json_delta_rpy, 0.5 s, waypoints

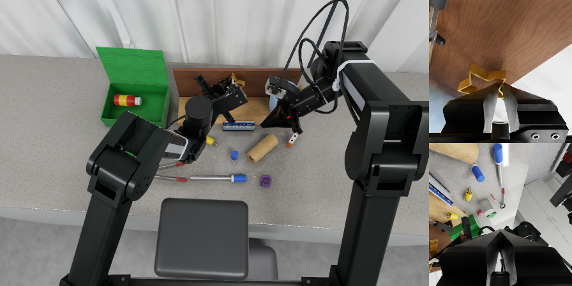R 387 -128 200, -23 77 -60, -88 10 47, 0. L 541 -35 162, 89 -44 -14, 38 53 76, 6. Camera 90 -10 814, 37 2 -93, 0 -100 -2

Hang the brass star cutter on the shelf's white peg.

{"right": {"position": {"x": 0.0, "y": 0.0, "z": -0.2}, "grip": 0.01}, "left": {"position": {"x": 0.3, "y": -0.2, "z": -2.1}, "rotation": {"roll": 0.3, "pitch": -0.3, "yaw": -0.6}, "grip": 0.25}}
